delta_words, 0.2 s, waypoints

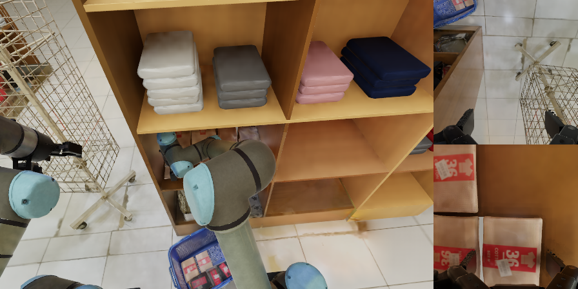R -230 932 658, -6 98 17, 8 17 -98, 87. L -482 537 441, -7 88 46, -99 -1 -13, 88. Camera 951, -2 75 66, 100 3 0

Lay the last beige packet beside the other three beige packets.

R tipaway 0 close 1
